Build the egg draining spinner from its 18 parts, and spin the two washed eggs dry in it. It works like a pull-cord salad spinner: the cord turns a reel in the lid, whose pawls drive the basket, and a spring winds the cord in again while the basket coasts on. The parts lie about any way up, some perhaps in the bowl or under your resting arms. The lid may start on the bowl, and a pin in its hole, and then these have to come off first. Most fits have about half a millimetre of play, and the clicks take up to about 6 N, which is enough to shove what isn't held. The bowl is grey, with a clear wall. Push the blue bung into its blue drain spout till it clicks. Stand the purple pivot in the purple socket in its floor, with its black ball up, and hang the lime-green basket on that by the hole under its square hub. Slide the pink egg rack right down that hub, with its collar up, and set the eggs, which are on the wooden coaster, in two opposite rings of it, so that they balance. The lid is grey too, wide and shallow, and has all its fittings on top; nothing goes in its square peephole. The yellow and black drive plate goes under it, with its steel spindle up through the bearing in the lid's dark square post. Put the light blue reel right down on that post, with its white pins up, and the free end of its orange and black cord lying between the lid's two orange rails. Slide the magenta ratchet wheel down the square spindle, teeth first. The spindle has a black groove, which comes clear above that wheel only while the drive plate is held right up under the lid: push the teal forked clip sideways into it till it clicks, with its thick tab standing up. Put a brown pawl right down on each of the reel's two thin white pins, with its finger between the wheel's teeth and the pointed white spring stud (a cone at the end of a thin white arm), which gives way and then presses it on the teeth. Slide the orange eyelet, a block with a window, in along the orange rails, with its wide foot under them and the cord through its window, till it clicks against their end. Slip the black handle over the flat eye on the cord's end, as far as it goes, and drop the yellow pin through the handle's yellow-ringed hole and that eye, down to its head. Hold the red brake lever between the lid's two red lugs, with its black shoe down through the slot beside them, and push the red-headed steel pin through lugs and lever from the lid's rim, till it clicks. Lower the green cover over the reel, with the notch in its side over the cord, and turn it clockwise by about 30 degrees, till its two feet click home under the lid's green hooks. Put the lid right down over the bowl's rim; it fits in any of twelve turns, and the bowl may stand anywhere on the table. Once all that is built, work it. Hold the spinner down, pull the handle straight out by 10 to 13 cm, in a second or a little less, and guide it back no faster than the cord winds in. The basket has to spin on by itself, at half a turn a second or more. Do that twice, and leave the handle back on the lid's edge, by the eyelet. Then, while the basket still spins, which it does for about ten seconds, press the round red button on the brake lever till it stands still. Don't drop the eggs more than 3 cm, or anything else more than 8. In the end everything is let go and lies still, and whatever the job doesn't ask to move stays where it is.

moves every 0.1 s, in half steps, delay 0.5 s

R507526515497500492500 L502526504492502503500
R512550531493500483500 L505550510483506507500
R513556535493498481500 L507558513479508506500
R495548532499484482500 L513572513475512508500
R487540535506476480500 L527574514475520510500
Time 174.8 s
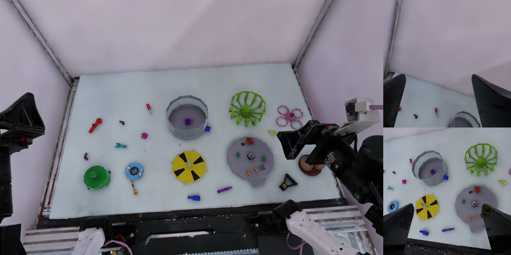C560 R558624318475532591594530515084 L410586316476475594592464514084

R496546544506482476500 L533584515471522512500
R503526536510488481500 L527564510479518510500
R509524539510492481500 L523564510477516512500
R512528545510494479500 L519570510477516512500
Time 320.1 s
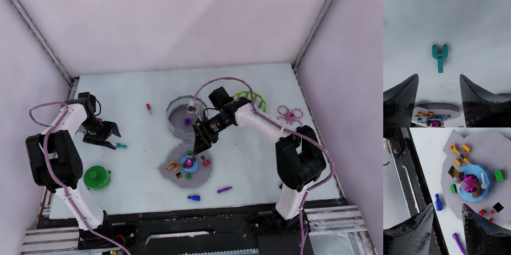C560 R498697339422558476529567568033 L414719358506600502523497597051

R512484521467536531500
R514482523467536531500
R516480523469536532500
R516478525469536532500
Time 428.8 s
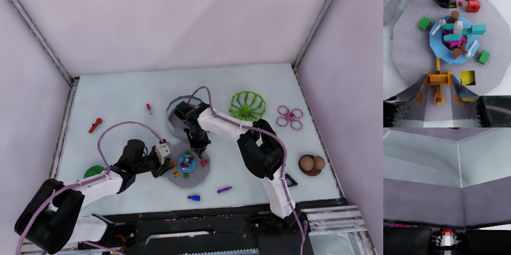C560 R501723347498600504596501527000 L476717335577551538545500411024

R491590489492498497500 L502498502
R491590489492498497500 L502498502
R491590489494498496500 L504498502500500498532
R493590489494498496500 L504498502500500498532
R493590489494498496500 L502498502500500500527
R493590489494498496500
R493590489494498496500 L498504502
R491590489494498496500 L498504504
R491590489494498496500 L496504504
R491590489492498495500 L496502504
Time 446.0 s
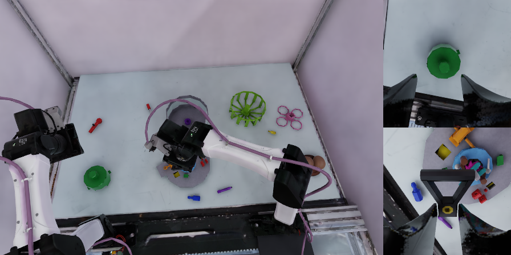C560 R486697324471595509524499597023 L395679330485586548595499531055

R443548489497442490490
R445550490497444490490
R455548490497448490490
R473542488495458490490
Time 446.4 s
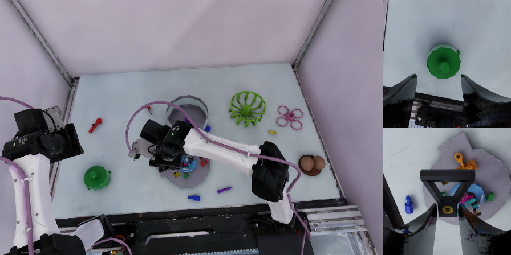C560 R475700326469595503500497600023 L395679331485586548595499531055

R487540489495464490490
R495536490493470489490
R499536490493474491490
R503534488493480489490
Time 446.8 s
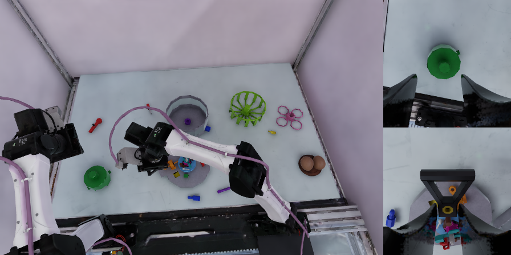C560 R462705327469595497474494596024 L395679331485586548595499531055

R513534489493488489490
R517530491493494491490
R521532494493498491490
R525534494491498491490
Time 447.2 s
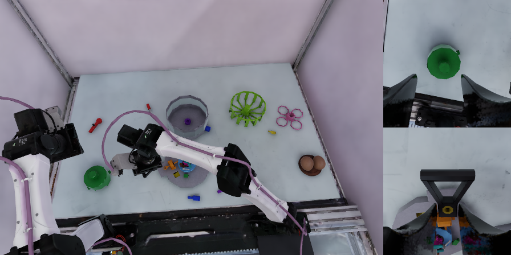C560 R457709328471595493458493590024 L395679331485586548595499531055

R524536498493500493490
R520530500492500495490
R518520501494502496490
R512506503494502500490
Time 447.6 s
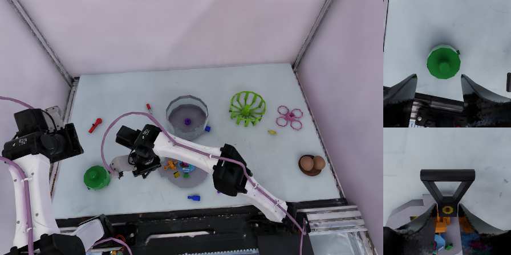C560 R456712328472596492452493588024 L395679331485586548595499531055

R512504501494502500490
R514504503494502498490
R514504501494504498490
R514504499494502498490
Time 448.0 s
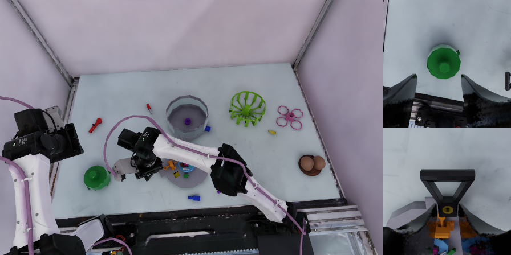C560 R457716327475596490451496587024 L395679331485586548595499531055

R512504497
R510500501
R504492502
R502492502
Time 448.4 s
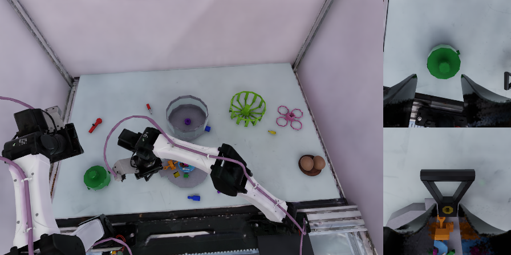C560 R457716327474596490450496587024 L395679331485586548595499531055

R502492500
R500492498
R500492498
R500492498
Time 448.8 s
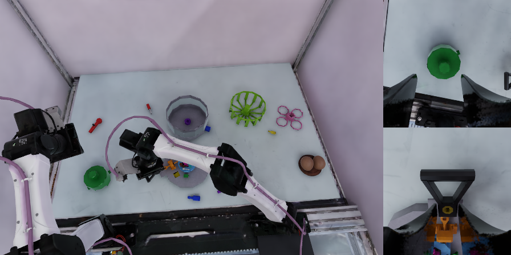C560 R458718327476596488451499587024 L395679331485586548595499531055

R500492498
R500492498
R502494498
R502498500
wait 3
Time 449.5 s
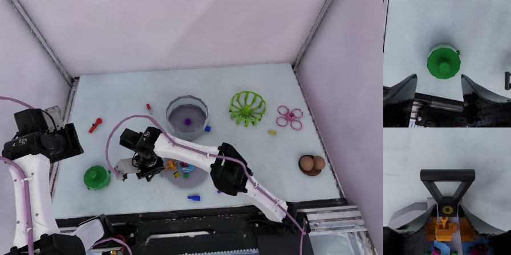C560 R458717327475596488451499587024 L395679331485586548595499531055

hold
hold
hold
R500508496500502498490
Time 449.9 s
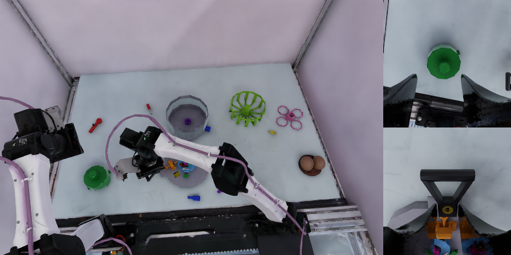C560 R459716327475596488451498587024 L395679331485586548595499531055

R500512494500502494490
R500514494500502494490
R504518496503502492490
R502522500503504492490
R502526500503504492490
R502528500502502494490
R502532502502502494490
R504534506502502494490
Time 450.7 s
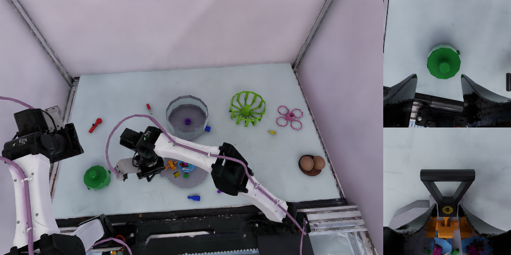C560 R459716326476596487451499587024 L395679331485586548595499531055

R502534506502502494490
R500532506502502496490
R500530506
R500530506
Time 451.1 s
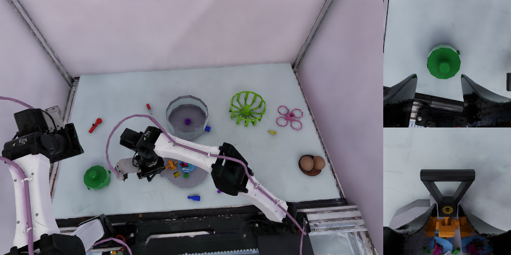C560 R460716327477596488452500588024 L395679331485586548595499531055

R500528506
R497526508
R497524508
R498520506
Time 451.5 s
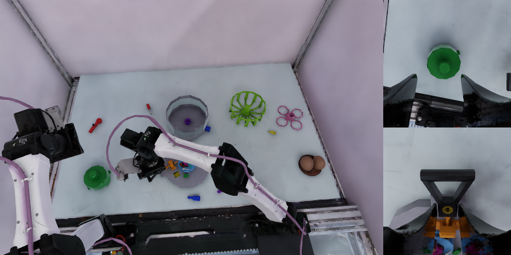C560 R460717326477597488452500588024 L395679331485586548595499531055

R500518502
R502518500
R504516498
R504510498
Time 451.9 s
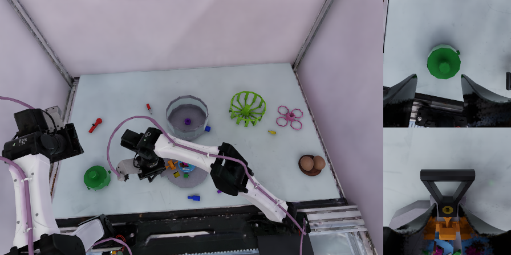C560 R460718327478597488452500588024 L395679331485586548595499531055

R502502498
R500500500
hold
hold
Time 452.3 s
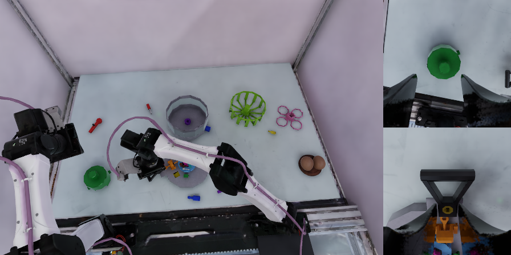C560 R460720327478597489453499588024 L395679331485586548595499531055

hold
R504500502
R506500504
R510500505
R512500503
R514502501
R516502501
R520502502
R522502504
R526502504
R528502504
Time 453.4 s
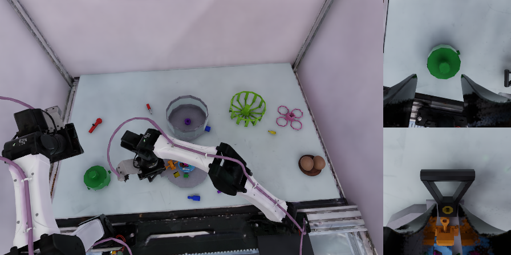C560 R460720327478597489453499588024 L395679331485586548595499531055

R532504507498498494490
R534504507499498492490
R538504507499498492490
R539504509499498490490
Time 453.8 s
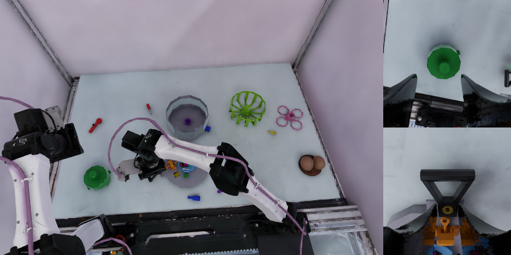C560 R460720327477597490453498588024 L395679331485586548595499531055

R543504510499498490490
R541504511499498490490
R543504510499498490490
R543504512499498490490
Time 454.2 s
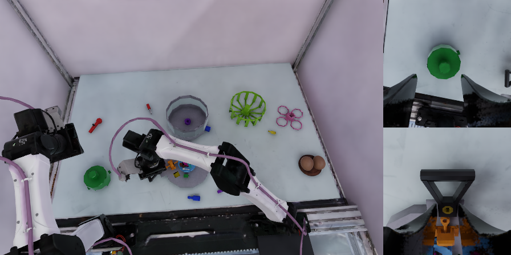C560 R460720327475596489453498588024 L395679331485586548595499531055

R539504509499498492490
R536504507499498492490
R532504505501496492490
R530504504501496492490
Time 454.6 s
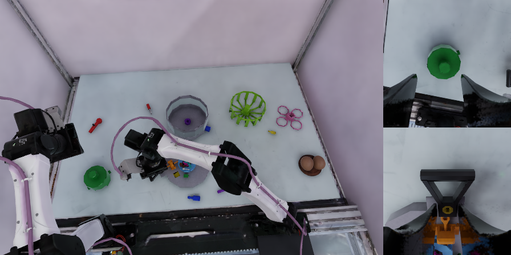C560 R461720328475596489453498588024 L395679331485586548595499531055

R530504504501498492490
R530504504499498492490
R530504504499498492490
R530504504499498492490
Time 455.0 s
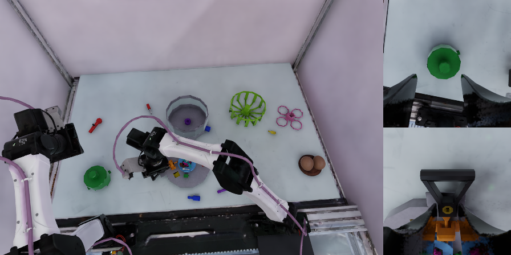C560 R463720329476596489453498588024 L395679331485586548595499531055

R534504507501498490490
R535504509501498490490
R539504509501498490490
R541504509499498492490
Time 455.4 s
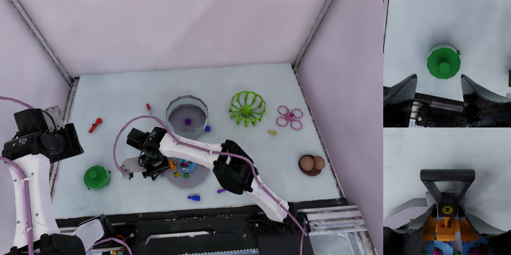C560 R463720329475596489453498588024 L395679331485586548595499531055

R543504512499498490490
R541504511499498490490
R539502511501498492490
R541502509501498492490
R543502512501498492490
R541502511499498490490
R535502509501498492490
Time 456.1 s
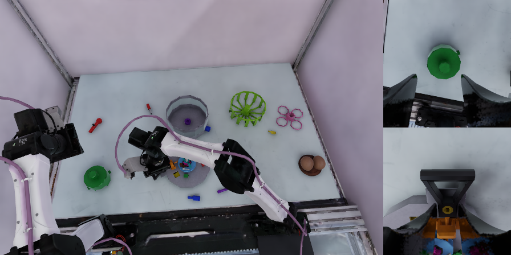C560 R464720329475596489453498588024 L395679331485586548595499531055

R534502507501496492490
R532502505501496492490
R532502507501498492490
R532502507499498492490
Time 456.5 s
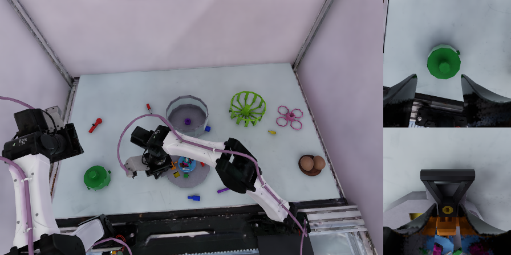C560 R466720330475596489453498588024 L395679331485586548595499531055

R530502504499498492490
R530502504499498492490
R530502504501498490490
R530502506501498490490
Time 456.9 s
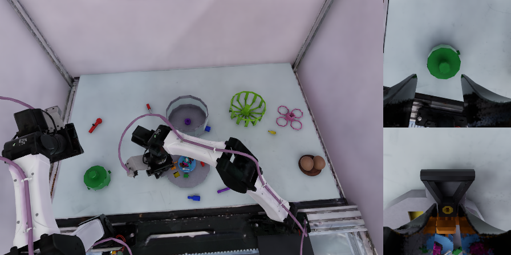C560 R466720331475596489453498588024 L395679331485586548595499531055

R528502502501498490530
R526502498501496492530
R522500498501496492526
R508492497
R500486496
R500486496
R500486496
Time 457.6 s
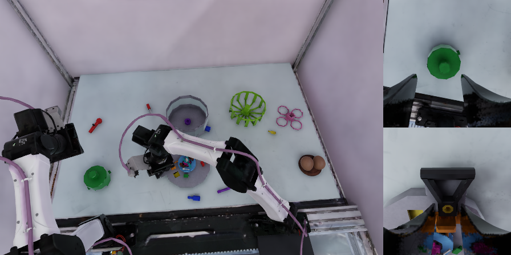C560 R468721331477597489453499588038 L395679331485586548595499531055

R500486498
R500486498
R500486500
R500488500
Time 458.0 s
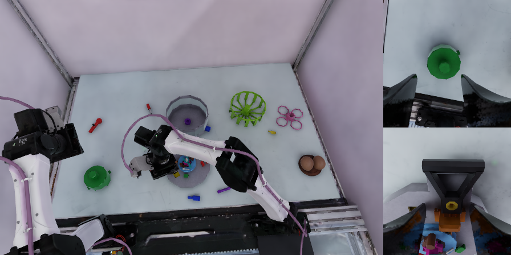C560 R470722331480597489452501588052 L395679331485586548595499531055

R498488500
R496488500
R494488502
R494488502
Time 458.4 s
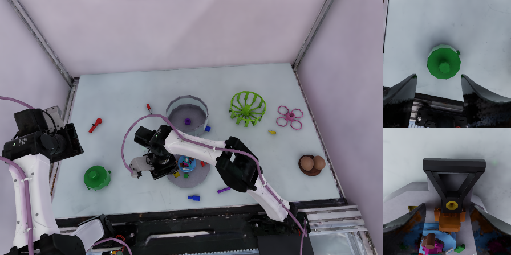C560 R470722331480597489451500587052 L395679331485586548595499531055

R492488503
R492488503
R492488503
R492490501
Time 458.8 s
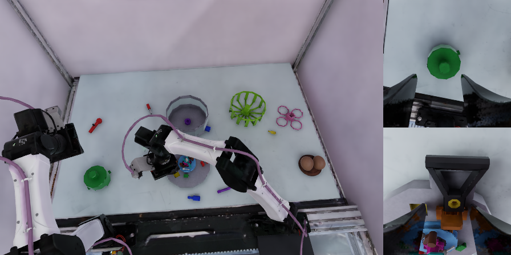C560 R471722331482598488451501587052 L395679331485586548595499531055

R492494501
R494498502
R496502502
R498504500
R498506498
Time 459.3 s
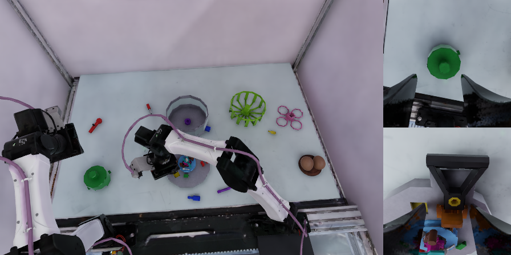C560 R471721331481598489451501587052 L395679331485586548595499531055

R498506498
R498506500
R500506500
R502494502
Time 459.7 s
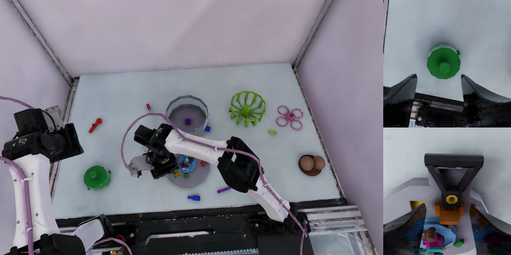C560 R470720331480597489451500587052 L395679331485586548595499531055

R504484506498502500500
R507464507
R510444505
R531436509498506500500
R553432512496510498500
R575432518496514498500
R591440521496516498500
R599454518494518496500
R576480506493512493500
R572488506493512493500
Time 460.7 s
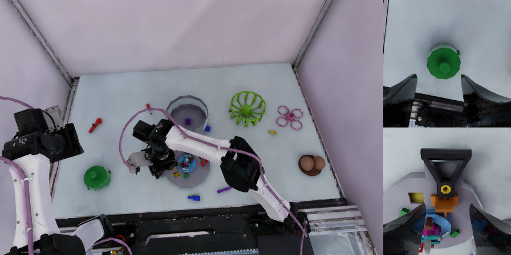C560 R470714333478597491452498588052 L395678331485586548595499531055

R576494508491512493500
R591492511491514493500
R572490508492510497500
R575490514494512498493
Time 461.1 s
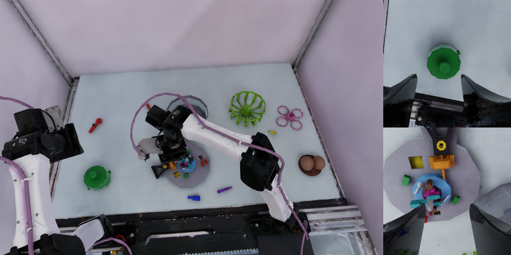C560 R481702339474596494461495592052 L395678331485586548595499531055

R577498512494512500493
R589508513492514497495
R569510510494510498500
R567508519498510500493
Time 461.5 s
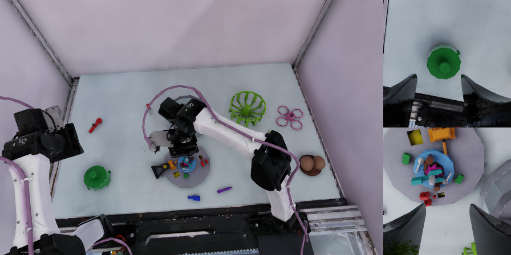C560 R491699342474596495468496595052 L395678331485586548595499531055

R567510519498510502493
R579516520496512502495
R561514517496508502500
R564510525498510502494
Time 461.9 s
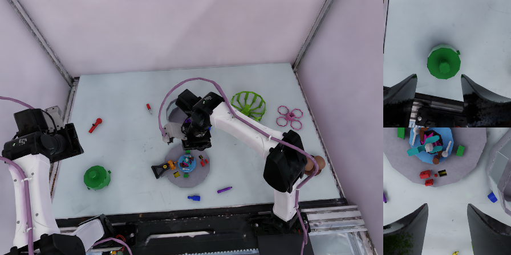C560 R503696346473596497478497597046 L395678331485586548595499531055

R562512523498508504494
R576516522498510504500
R563516517498508502500
R563512521500508502500
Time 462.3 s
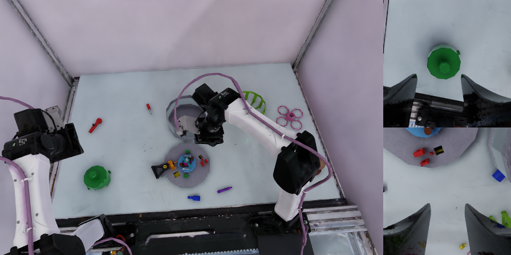C560 R514695349472596499487498599040 L395678331485586548595499531055

R561512521498508504500
R574516524496510504500
R563516517496508504500
R565516515496508502500
